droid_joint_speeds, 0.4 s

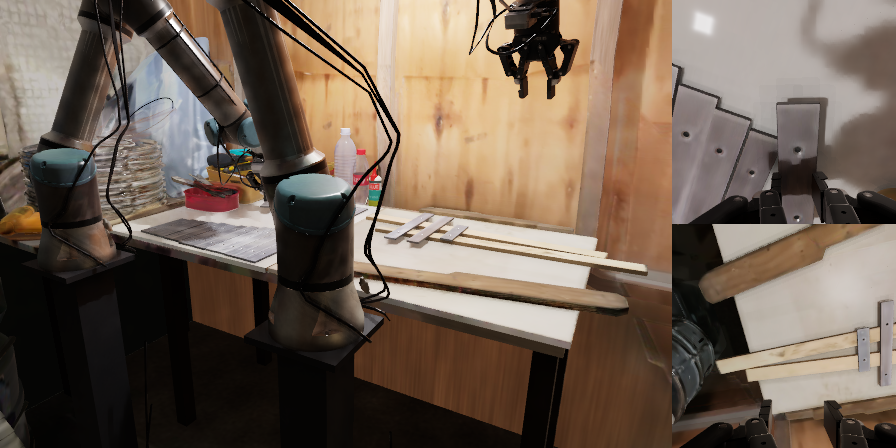R joints 40 -104 104 -106 -78 -35, 437 -533 365, 34 -8 -94, 22 97 0, 46. L joints 64 -67 118 -155 -75 -46, 600 234 34, 31 13 -94, -37 93 0, 28. Camera -571 -664 385, 83 47 -29, 49 -87 0

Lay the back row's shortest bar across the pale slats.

[0.00, 0.00, 0.00, 0.00, 0.00, 0.00, 0.48, 0.00, 0.00, 0.00, 0.01, 0.00, 0.00, 1.00]
